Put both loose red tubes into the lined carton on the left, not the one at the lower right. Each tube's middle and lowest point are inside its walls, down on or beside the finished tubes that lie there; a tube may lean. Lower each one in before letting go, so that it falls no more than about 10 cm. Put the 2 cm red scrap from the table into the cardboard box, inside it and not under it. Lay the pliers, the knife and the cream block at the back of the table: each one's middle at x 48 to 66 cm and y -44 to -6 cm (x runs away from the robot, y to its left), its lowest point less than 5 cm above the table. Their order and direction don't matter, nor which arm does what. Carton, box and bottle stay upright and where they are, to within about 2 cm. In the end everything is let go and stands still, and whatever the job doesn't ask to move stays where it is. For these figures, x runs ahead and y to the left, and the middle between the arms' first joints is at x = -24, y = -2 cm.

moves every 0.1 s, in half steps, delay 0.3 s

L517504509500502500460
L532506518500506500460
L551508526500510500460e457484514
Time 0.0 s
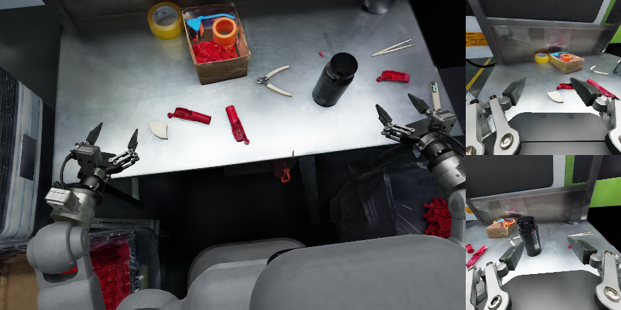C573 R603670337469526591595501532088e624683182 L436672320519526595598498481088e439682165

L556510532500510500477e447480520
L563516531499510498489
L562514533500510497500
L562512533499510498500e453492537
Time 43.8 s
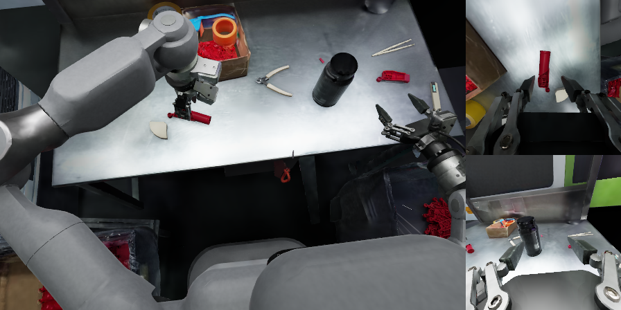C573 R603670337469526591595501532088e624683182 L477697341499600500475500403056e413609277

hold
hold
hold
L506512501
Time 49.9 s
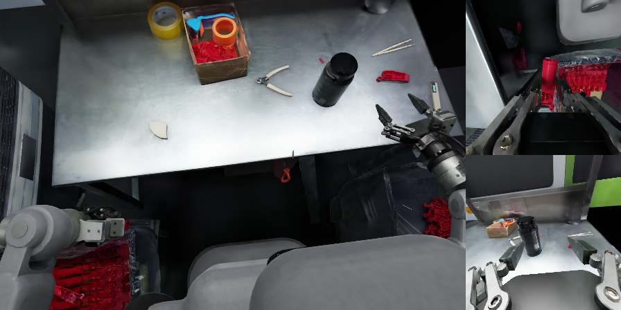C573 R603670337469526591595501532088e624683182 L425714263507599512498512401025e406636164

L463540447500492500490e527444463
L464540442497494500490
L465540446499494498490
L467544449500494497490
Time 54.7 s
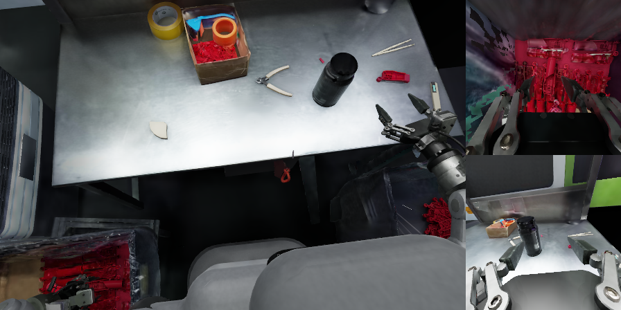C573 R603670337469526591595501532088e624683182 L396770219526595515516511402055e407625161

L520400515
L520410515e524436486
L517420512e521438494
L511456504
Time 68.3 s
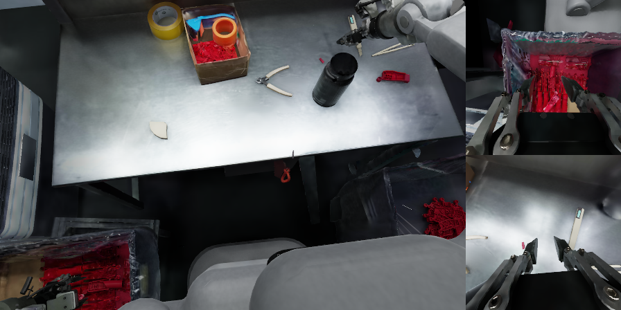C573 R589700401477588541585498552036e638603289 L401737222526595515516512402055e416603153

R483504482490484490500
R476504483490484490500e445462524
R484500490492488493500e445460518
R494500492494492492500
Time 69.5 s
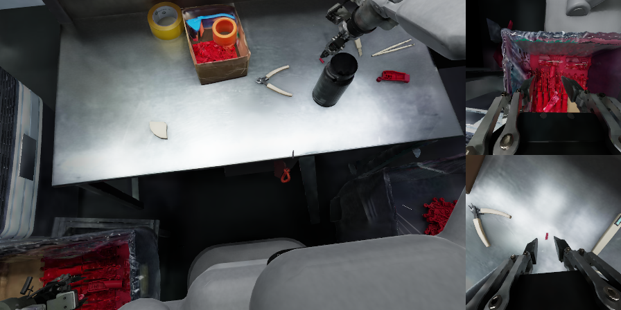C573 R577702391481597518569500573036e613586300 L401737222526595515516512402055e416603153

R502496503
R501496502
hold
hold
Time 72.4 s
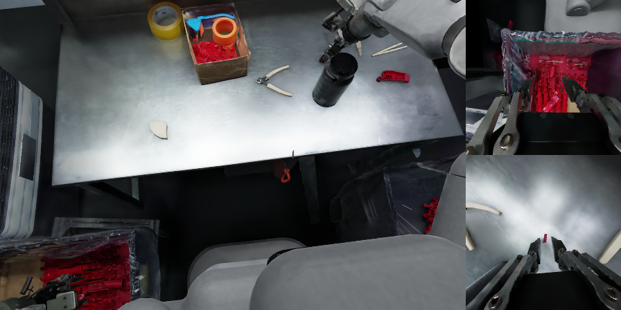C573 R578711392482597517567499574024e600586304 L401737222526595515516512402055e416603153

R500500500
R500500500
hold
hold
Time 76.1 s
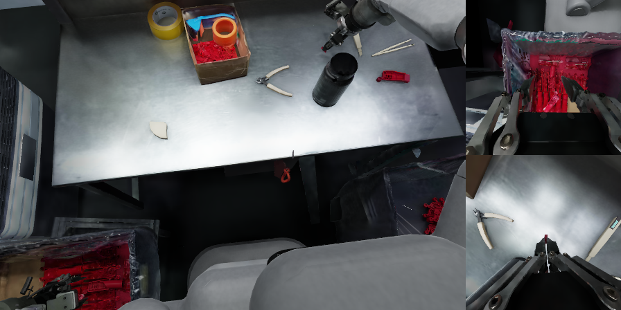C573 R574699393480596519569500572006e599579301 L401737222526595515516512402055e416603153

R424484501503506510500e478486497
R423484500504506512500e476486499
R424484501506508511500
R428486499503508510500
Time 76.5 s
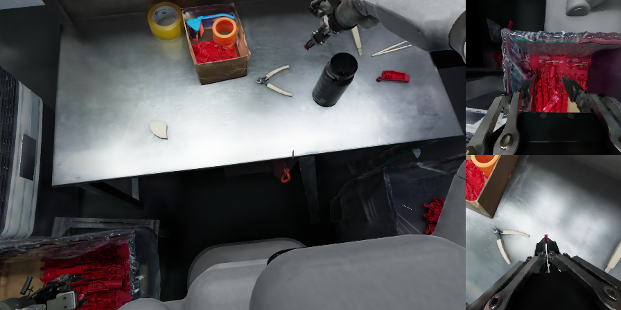C573 R559697393474594522574504567006e597577300 L401737222526595515516512402055e416603153

R420484499503506510500
R422482501503506510500
R422484498503506510500
R423484500504508512500
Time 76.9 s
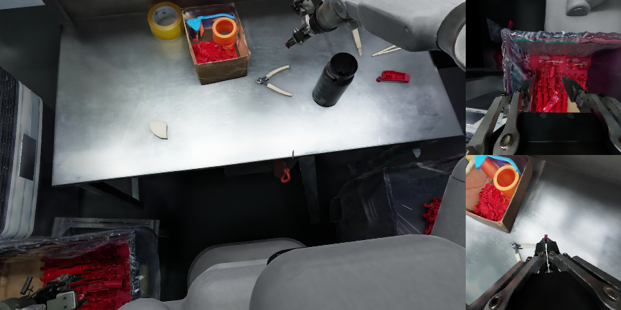C573 R545694393469591527578508563006e593575300 L401737222526595515516512402055e416603153

R423484500504508512500e501508504
R423484500503506510500e505512506
R419486498503508513500
R421490497502508512500
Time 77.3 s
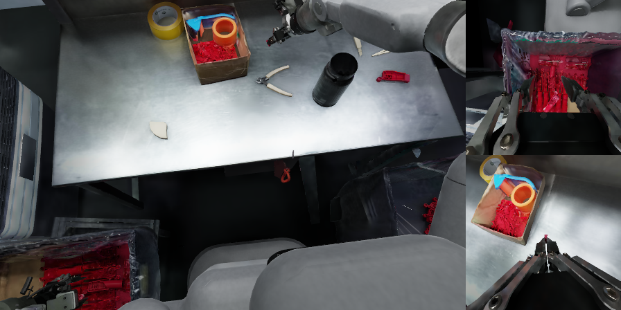C573 R530692394465588531581512558006e590575300 L401737222526595515516512402055e416603153

R419490495503508510500
R422490498503508510500e511532517
R422492495503508510500e521542519
R419490495501510514500
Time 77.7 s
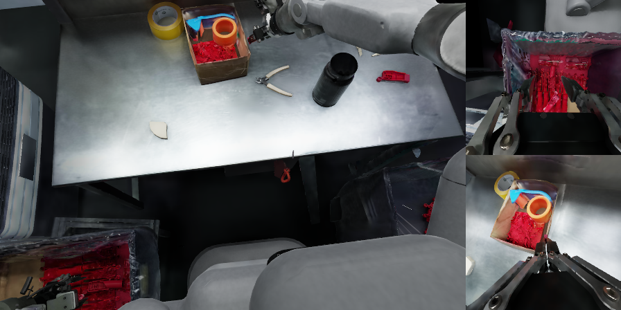C573 R516689394460585535583517553006e589577302 L401737222526595515516512402055e416603153

R417488495501508514500
R421490497502508512500e495542519
R429504500502510509500e499556524
R430512499500508513500
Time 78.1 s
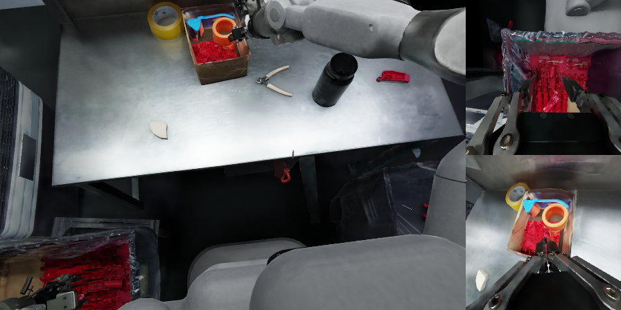C573 R501688394457581540585522547006e589583305 L401737222526595515516512402055e416603153

R456512499501504507500
R480522503e507548515
R489528509e517560518
R488534502497504505500
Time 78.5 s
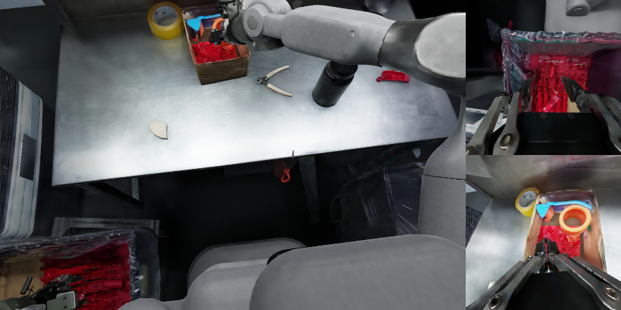C573 R488689393455578543586526543006e587591308 L401737222526595515516512402055e416603153

R491526502
R494514505
R494510505e511536507
R497510505e513540507
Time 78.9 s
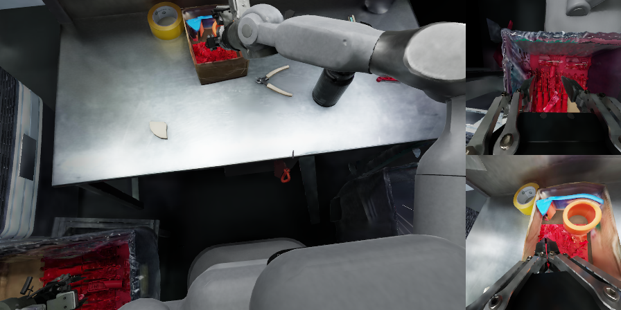C573 R486695394455578544587526542006e588600311 L401737222526595515516512402055e416603153

R496514501
R498512504
R499512506
R497508505
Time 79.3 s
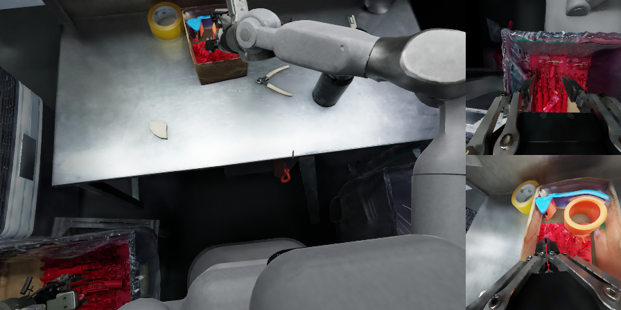C573 R485697394455578544587526542006e588604312 L401737222526595515516512402055e416603153

R498504504500500500518
R500498503500500500518e506512501
R501498504500500500514e508512501
R498498501500502503505
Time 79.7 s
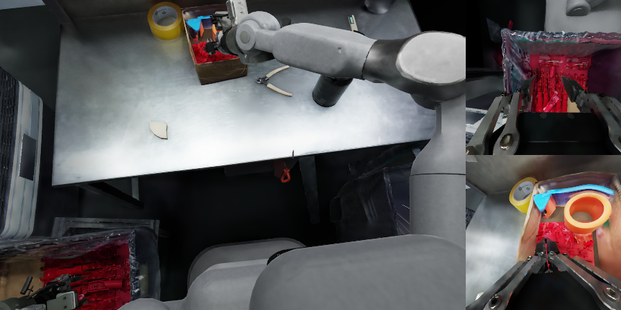C573 R484700394455578544587527542007e588607312 L401737222526595515516512402055e416603153

hold
hold
R500498503
R500496503
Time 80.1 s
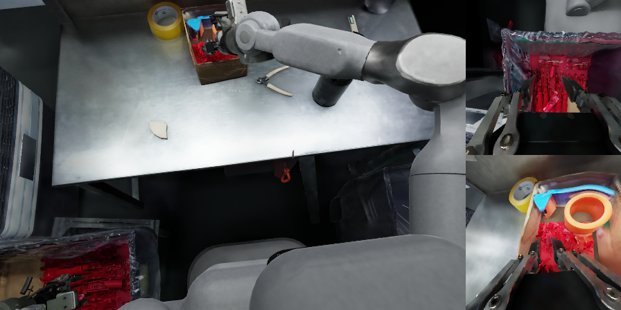C573 R485700395455578544587526542023e589608312 L401737222526595515516512402055e416603153

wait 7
R504472499
R508446497
R502422483502496499540
R494416469505492496540
R479444451505488493539
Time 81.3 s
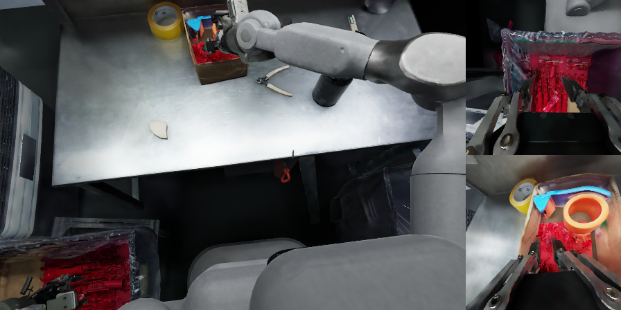C573 R485698394455578544587527541023e590606312 L401737222526595515516512402056e416603153

R467476439505486491520
R462496430505484491509e494490499
R461496429505482491500e494494499
R461496431505484493500
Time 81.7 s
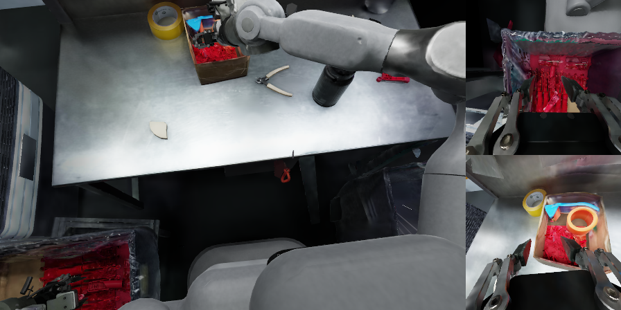C573 R484685388456578544586523546066e593598310 L401737222526595515516512402056e416603153

R462498433505484493500
R462502433505484493500
R463502435505484493500
R465506433505484493500
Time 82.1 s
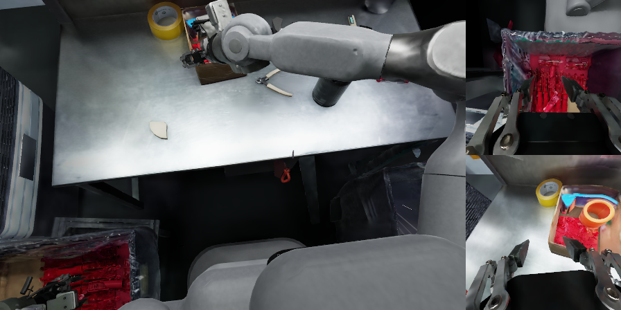C573 R477684375456579542581516556071e591597310 L401737222526595515516512402056e416603153

R463508435505484493500
R463514435505484493500
R465516436505484493500
R465520436503484495500e479518506
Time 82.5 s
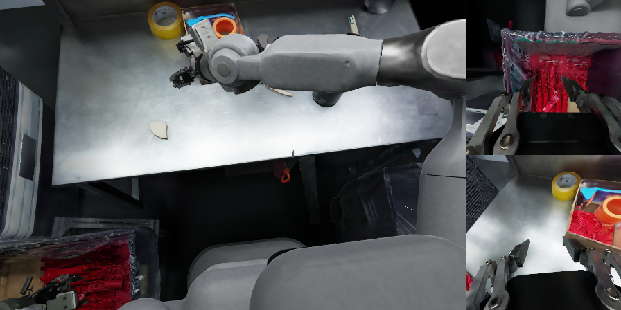C573 R470685362455580540576510564071e588595309 L401737222526595515516512402056e416603153

R466520438503486495500e481526508
R465526433502486496500
R463526435502484496500
R478518459502490499500
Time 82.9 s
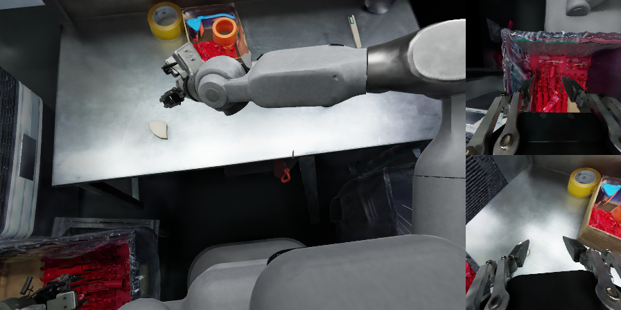C573 R464688352454580539570505571071e583595310 L401737222526595515516512402056e416603153

R484516467502492499500e492524506
R484516467500492497500e492528506
R482518461499492498500
R484512470502494499500
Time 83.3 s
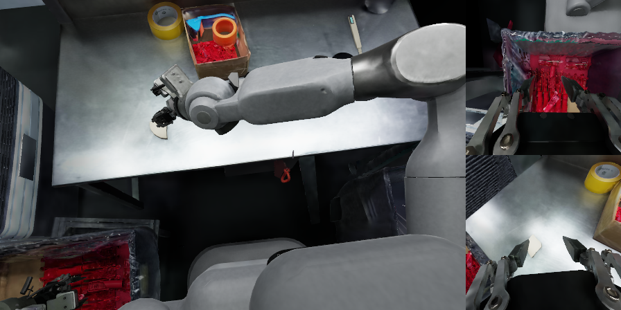C573 R458692341453580537563502577071e579598311 L401737222526595515516512402056e416603153

R487510474502494499500
R489510480e495522504
R492510483502496499500e498526504
R492510481
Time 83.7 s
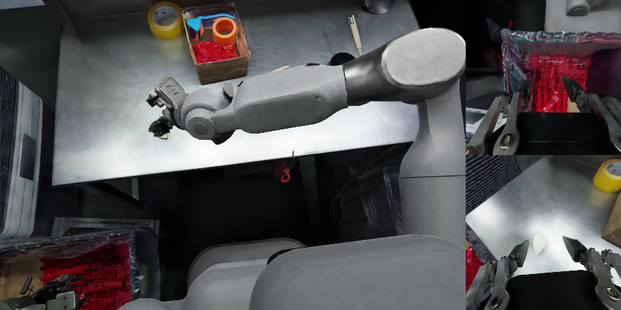C573 R455694335452580535560501580071e577602311 L401737222526595515516512402056e416603153

R492506483499496498500
R491506482
R493506488
R497504492e501516502
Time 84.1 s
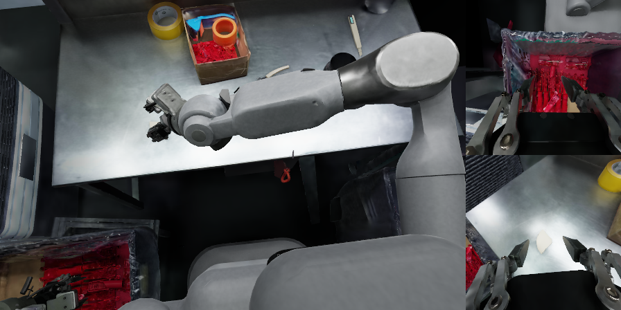C573 R453696333452580535558500581071e576605312 L401737222526595515516512402056e416603153

R498502497e504514502
R499502496
hold
hold
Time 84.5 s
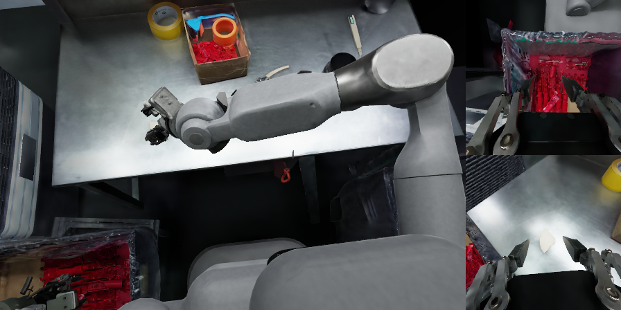C573 R452696331452581534558500582071e575606312 L401737222526595515516512402056e416603153

R502516503500498500500
R503530508
R504552512500498497500
R502562516
R497558510e495548504
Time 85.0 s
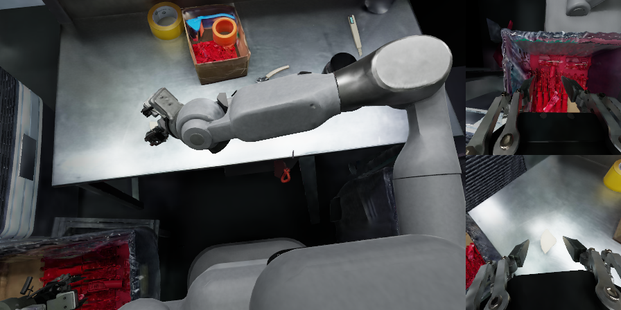C573 R452697331451580534557500582071e575608312 L401737222526595515516512402056e416603153

R495550507e495550504
R493538501
R493530501
R496518501500500500460
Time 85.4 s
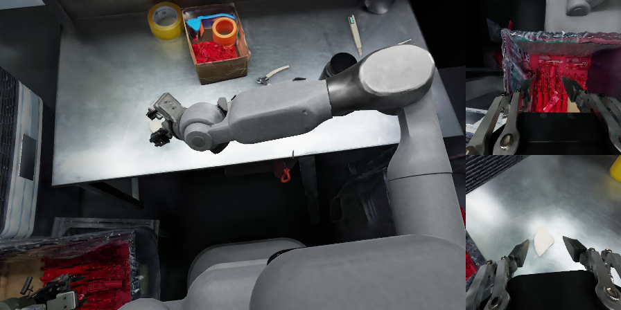C573 R452707334451580534556499583071e574614313 L401737222526595515516512402056e416603153

R500510500500500500460
R500502500500498500460
R500502500500498500460
R502504503500500500460
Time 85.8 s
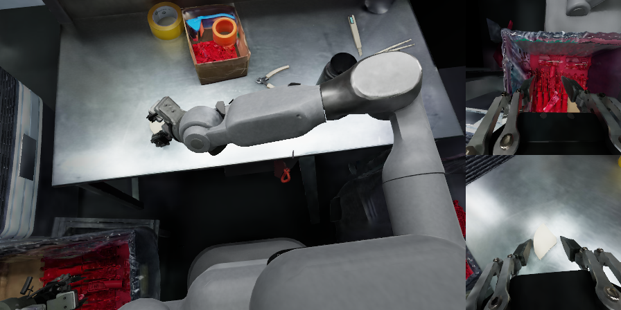C573 R451712334451581534556499583053e573618313 L401737222526595515516512402056e416603153

R504504502500500500460
R504504502500500497460
R503480500
R500454500
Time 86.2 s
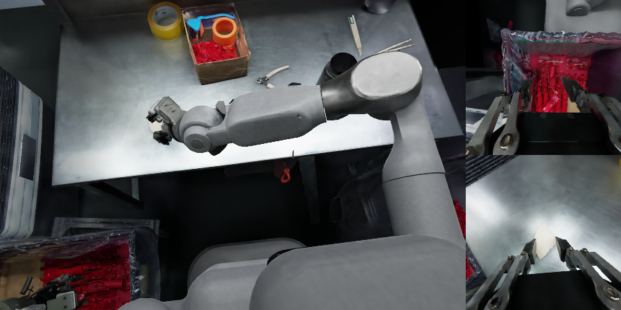C573 R450712334451580533556500583040e573618313 L401737222526595515516512402056e416603153

R496424501e514470499
R497410502e516462498
R496442501
R497476502
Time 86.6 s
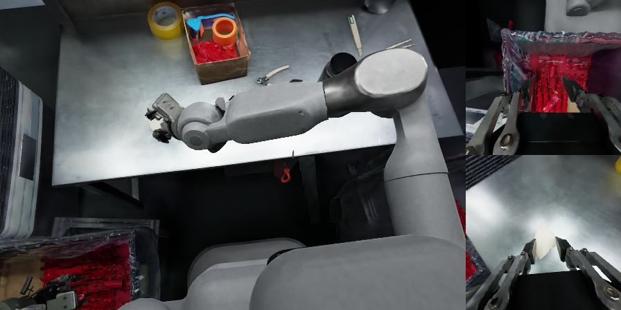C573 R451707334452581533556499583040e574616313 L401737222526595515516512402056e416603153

hold
hold
hold
hold
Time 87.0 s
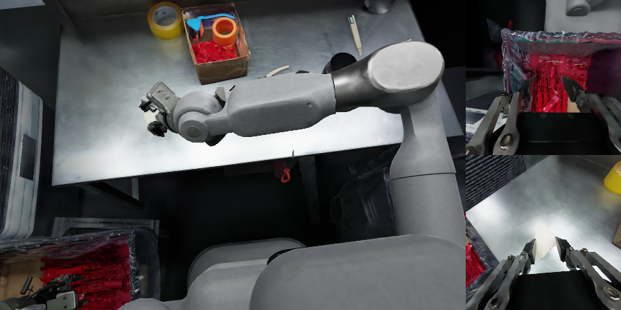C573 R450697334451581533556499583040e576611313 L401737222526595515516512402056e416603153

R516496513
R530492528
R545484544
R551482549501502502490
R554482552e548462493
R554484549e541454490
R555480553
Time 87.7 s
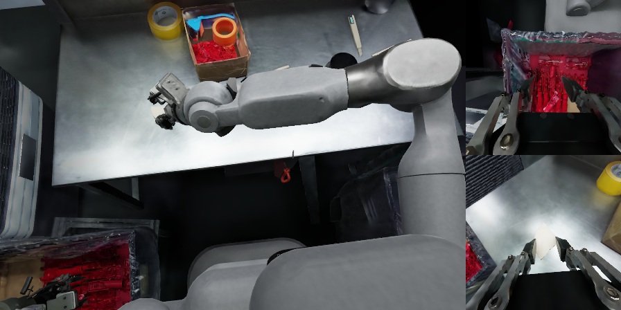C573 R457695340451581533556500583040e582609313 L401737222526595515516512402056e416603153

R558480554500504500490
R557482552
R555482553e532456485
R555482553503504500490e526450482
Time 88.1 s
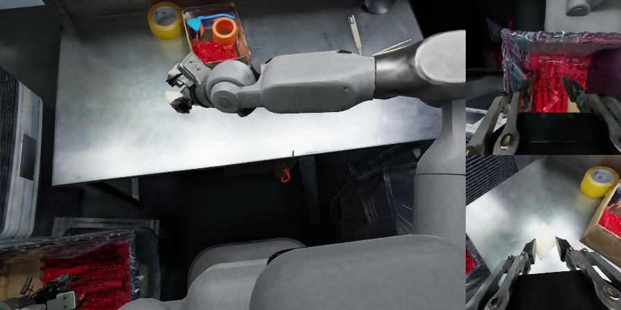C573 R467692349451581533556500583040e591603311 L401737222526595515516512402056e416603153

R559480558
R556484555
R558486554500504500490e523466484
R558486554e516460482
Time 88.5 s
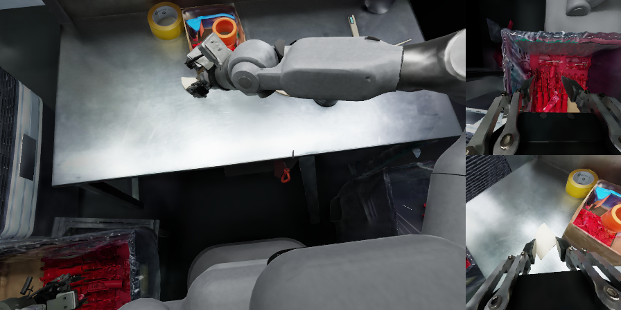C573 R478688358451580534557500582040e598596308 L401737222526595515516512402056e416603153

R559484558503504500490
R559488558
R557492552500506500490e513476487
R557492552e504470486
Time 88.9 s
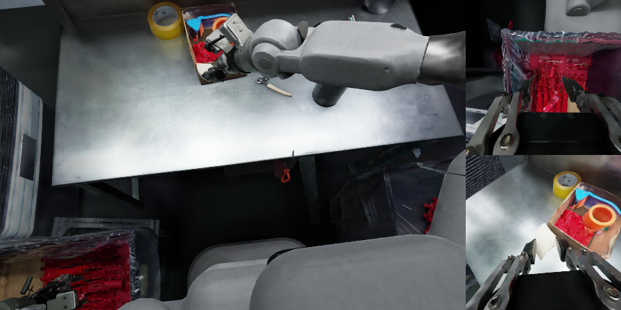C573 R489686368451580534558501581040e603591305 L401737222526595515516512402056e416603153

R556490555
R558494556503504500490
R559498555501506502490
R555502553e498486494
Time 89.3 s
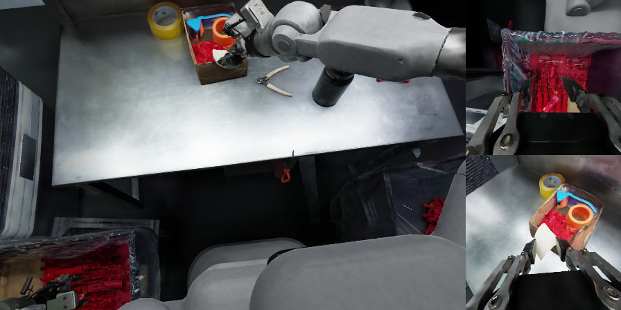C573 R499684377452580535560501580040e606588303 L401737222526595515516512402056e416603153

R555508553e490484497
R558510556502504499490
R555514556
R550526553500504500490
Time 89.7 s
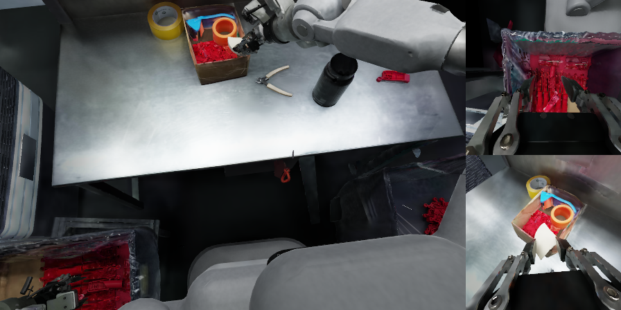C573 R510684387451580536561502579040e609587302 L401737222526595515516512402056e416603153

R548534551e482516512
R540542550500504497490e474518516
R537548550501502494490
R522558541
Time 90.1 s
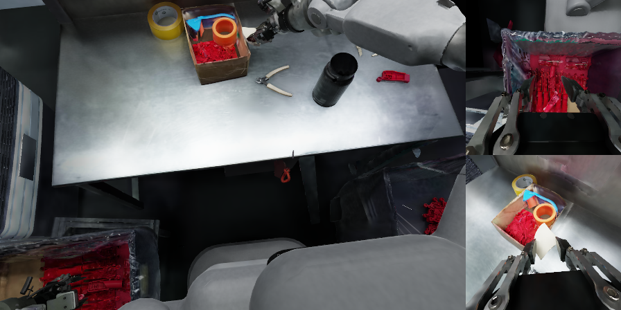C573 R520687397452579537563502578040e608589303 L401737222526595515516512402056e416603153

R516560536
R508544519
R502536512
R496534511
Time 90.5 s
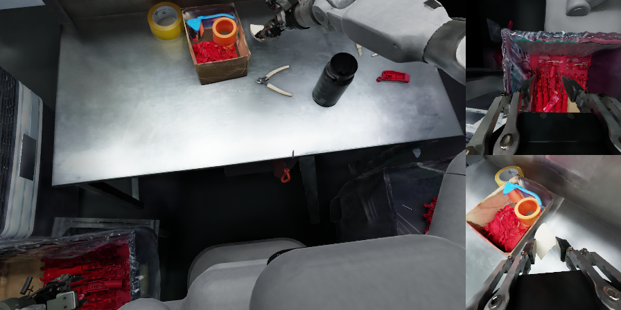C573 R526695406453580538563500577040e604594306 L401737222526595515516512402056e416603153

R495538507
R495532504
R498520504
R497516502
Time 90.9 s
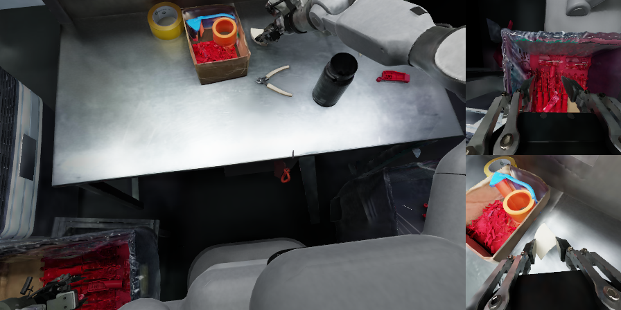C573 R526704409454580538564500577040e600600309 L401737222526595515516512402056e416603153

R497516502
R497518500
R498518501
R497518502
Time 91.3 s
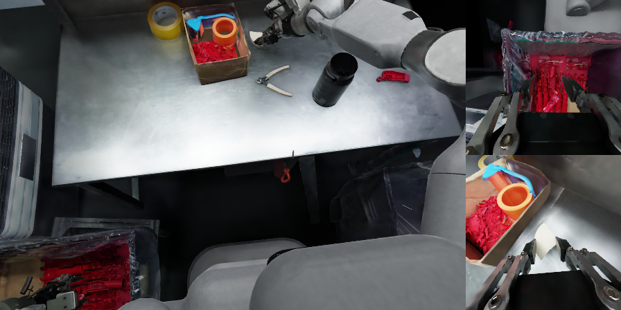C573 R526708410454580538564500577040e599603310 L401737222526595515516512402056e416603153

R497514502
R498508501500500497520
R498502501500500497520
R498502501500500500517
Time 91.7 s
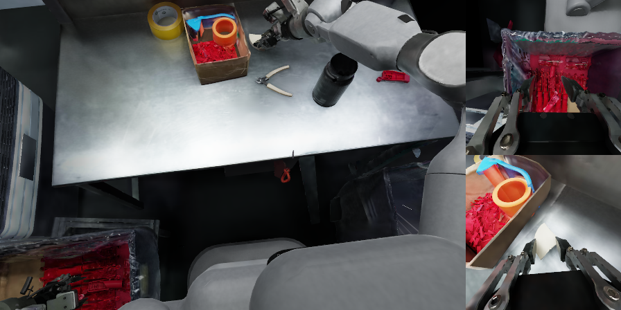C573 R526711410454580538564500577040e598605310 L401737222526595515516512402056e416603153

R501500502500500500507
hold
hold
hold
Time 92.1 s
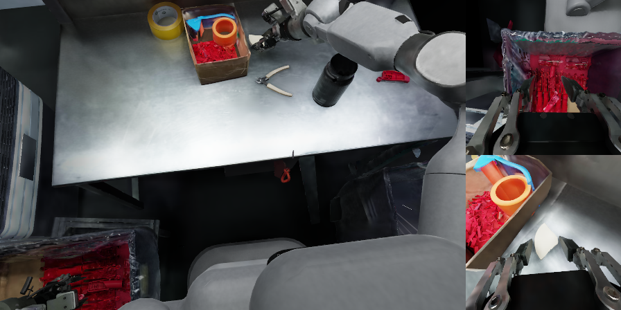C573 R525711410454581538564500577058e598605310 L401737222526595515516512402056e416603153

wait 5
R502474496
R507448492
R509430480500498500478
R514430466498496497478
R515458448497494492484
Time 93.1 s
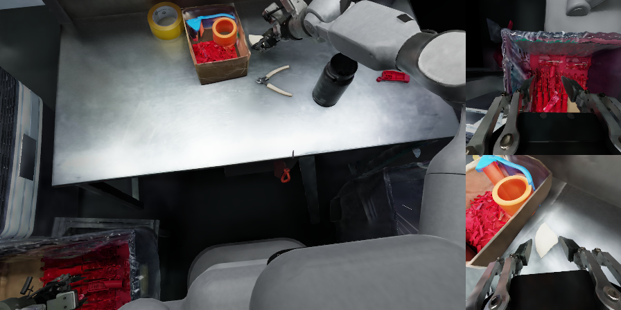C573 R526709409455581537563500577059e599603310 L401737222526595515516512402056e416603153

R513480439495494491495
R514496428493494491500
R514494430493492491500
R515492432493492491500e505452478
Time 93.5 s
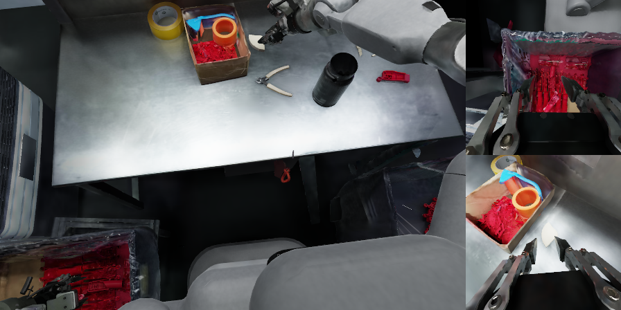C573 R528698403456582536562499579038e603594306 L401737222526595515516512402056e416603153

R513494433493494491500e500450477
R516494434494492489500
R515494435495492491500
R509496460496496495500
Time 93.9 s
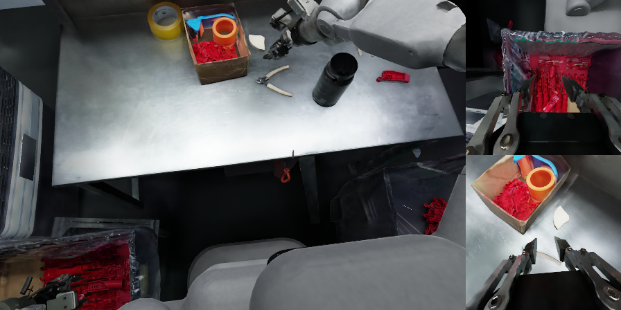C573 R532698388461588528558500582038e607585302 L401737222526595515516512402056e416603153

R508496465496498495500e486468486
R510496464498496494500e480462485
R507496464498494494500
R505498471
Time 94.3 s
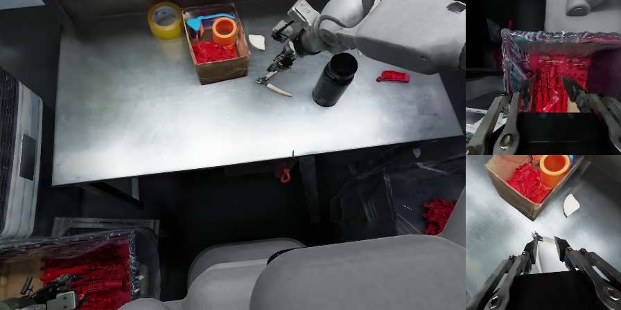C573 R534698377465591523555500584038e608579298 L401737222526595515516512402056e416603153

R502498483
R504498486499498498500e478476492
R504498486e471472492
R506498485501498494500
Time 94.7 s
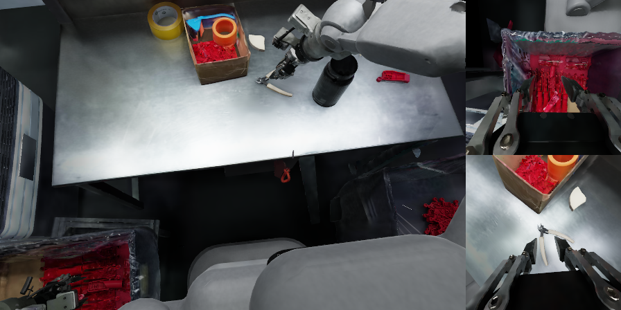C573 R536697371467592521553500585038e606574296 L401737222526595515516512402056e416603153

R505498483
R502498483498498497500
R503500485
R501498492
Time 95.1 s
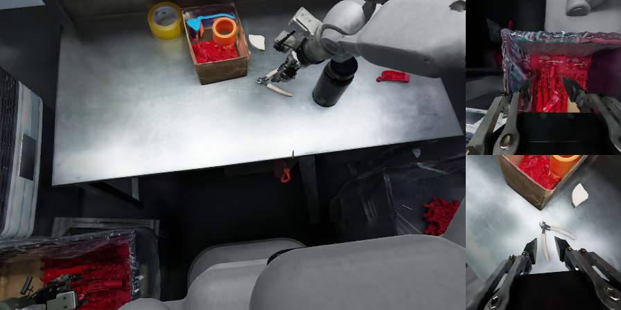C573 R537697368468592520552499586038e603570294 L401737222526595515516512402056e416603153

R501498494e486488496
Re485490497
hold
hold
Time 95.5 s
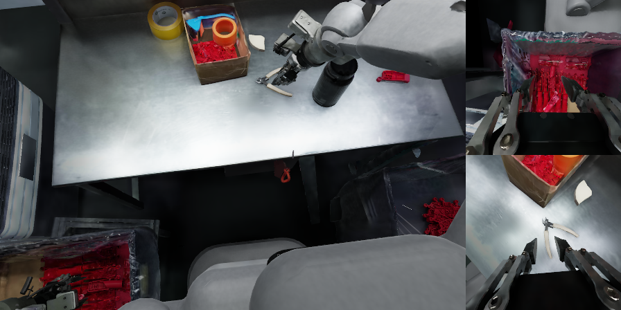C573 R537697366469593519551500586038e603569293 L401737222526595515516512402056e416603153

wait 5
R500514503
R501528504500502500500
R502548506
R502560506500504500500
